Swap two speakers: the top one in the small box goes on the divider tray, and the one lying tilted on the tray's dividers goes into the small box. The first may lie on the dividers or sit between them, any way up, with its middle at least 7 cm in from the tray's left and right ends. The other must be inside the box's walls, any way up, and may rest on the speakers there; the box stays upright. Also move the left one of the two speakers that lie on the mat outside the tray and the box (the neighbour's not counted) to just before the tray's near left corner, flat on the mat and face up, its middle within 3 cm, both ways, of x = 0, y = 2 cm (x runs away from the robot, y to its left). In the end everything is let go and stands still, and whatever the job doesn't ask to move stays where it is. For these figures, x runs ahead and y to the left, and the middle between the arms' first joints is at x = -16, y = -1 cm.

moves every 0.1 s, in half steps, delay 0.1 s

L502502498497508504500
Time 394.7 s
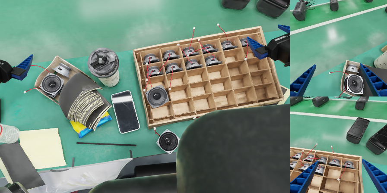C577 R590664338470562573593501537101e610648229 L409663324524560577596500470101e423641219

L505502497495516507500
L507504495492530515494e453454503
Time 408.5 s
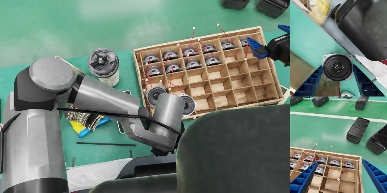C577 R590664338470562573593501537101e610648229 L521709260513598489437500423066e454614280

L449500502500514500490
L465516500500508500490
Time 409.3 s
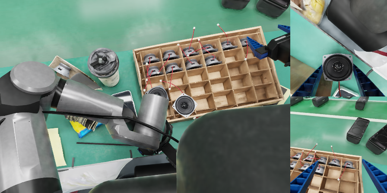C577 R590664338470562573593501537101e610648229 L512712260512599488430500428066e447615278

L500500500500500500514
L500500500500500500512
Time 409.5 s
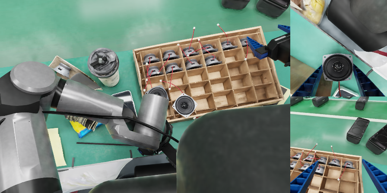C577 R590664338470562573593501537101e610648229 L512712260512599488430500428067e447615278

L500500502500500500508
hold
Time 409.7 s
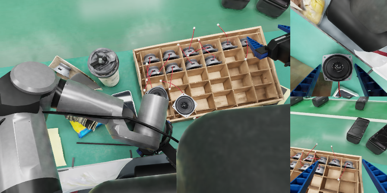C577 R590664338470562573593501537101e610648229 L512712260512598488430500428076e447615278

hold
hold
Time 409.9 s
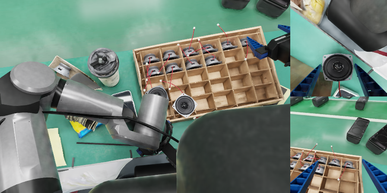C577 R590664338470562573593501537101e610648229 L512712260512598488430500428076e447615278

L498486502
L497474504
L495448507
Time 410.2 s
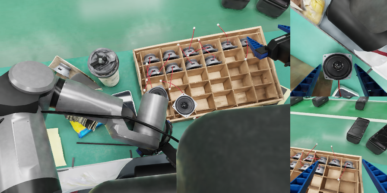C577 R590664338470562573593501537101e610648229 L512710260512598488430500428076e446614278

L490426511
L490404523
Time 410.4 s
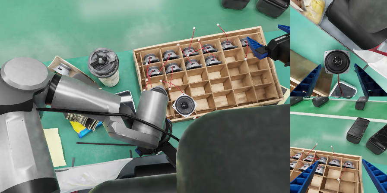C577 R590664338470562573593501537101e610648229 L511704260512598487430499428076e445610279

L489392531e473432506
L494412550515510505500e498438512
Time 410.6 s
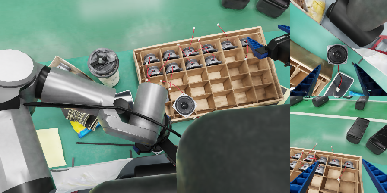C577 R590664338470562573593501537101e610648229 L510694262512598487431499428076e443603280

L500440563529518509500
L507462572539526512500
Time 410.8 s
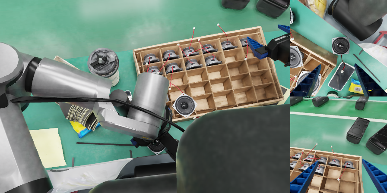C577 R590664338470562573593501537101e610648229 L509686268509599494428502431076e443597281

L509476581542530513500
L508486576540530515500e560450518
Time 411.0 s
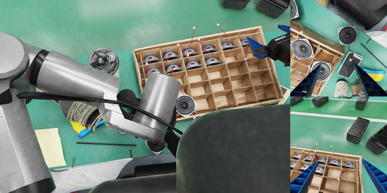C577 R590664338470562573593501537101e610648229 L510682276505600508421509439076e448593283

L506490574538528514500e561448514
L505492558529520511500
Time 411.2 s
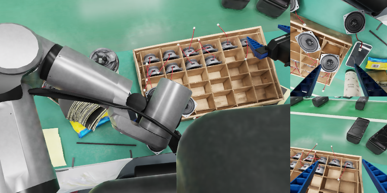C577 R590664338470562573593501537101e610648229 L511681284502598522415513450076e453589285

L502496537517512507500
L499498518508506503500
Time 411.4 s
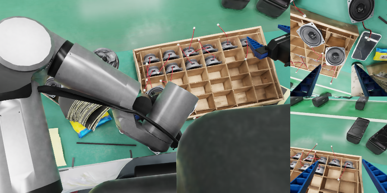C577 R590664338470562573593501537101e610648229 L511680289501595530411515456076e457586286

L497500506e514482500
Le514484500
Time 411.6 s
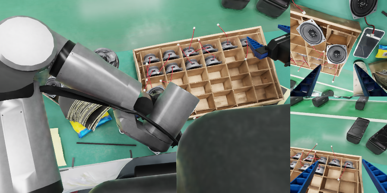C577 R590664338470562573593501537101e610648229 L511680291501595532411515458076e458585286

hold
hold
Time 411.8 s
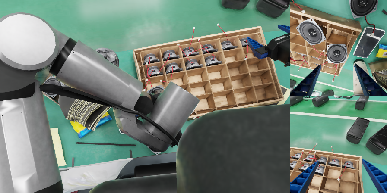C577 R590664338470562573593501537101e610648229 L511680291501595532410515458076e458583286

hold
L501514504500498502500
L502524511
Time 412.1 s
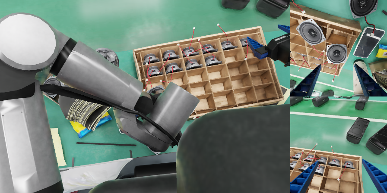C577 R590664338470562573593501537101e610648229 L511681291500595532411515458076e459584286

L503544517500498502500
L504558523500496502500
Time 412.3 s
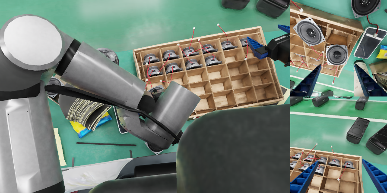C577 R590664338470562573593501537101e610648229 L512684293499595532411514457076e460586286

L501552518
L500542512
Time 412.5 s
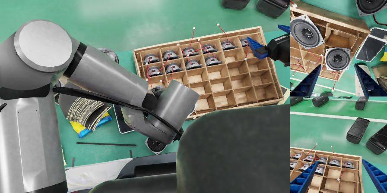C577 R590664338470562573593501537101e610648229 L512689295498595532411513456076e461590286

L499532508
L499528506
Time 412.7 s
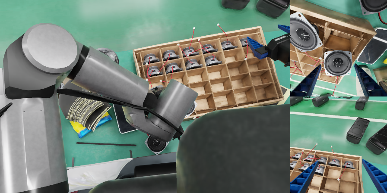C577 R590664338470562573593501537101e610648229 L512693296498595532411513456076e462592286

L499516506
L500506502
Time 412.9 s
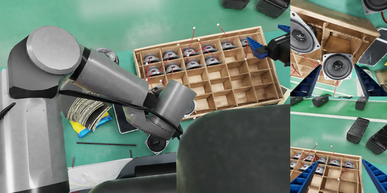C577 R590664338470562573593501537101e610648229 L512696297498595532411513455076e462594286

hold
hold
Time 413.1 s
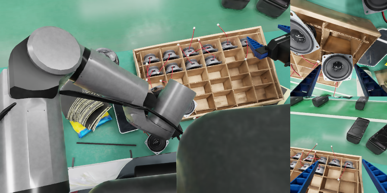C577 R590664338470562573593501537101e610648229 L512696297498595532411513455076e462594286

L500500500500502500474
L500500500500502500474
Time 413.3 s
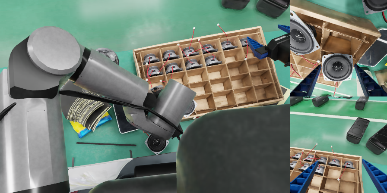C577 R590664338470562573593501537101e610648229 L512696297498595532411513456071e462594286

L500500500500500500486
L500500500500500500486
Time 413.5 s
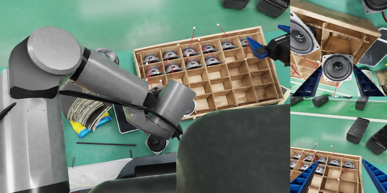C577 R590664338470562573593501537101e610648229 L512696297498595532411513456066e462594286

L500500500500500500486
L500486498
L499470496
L496446499498498498490
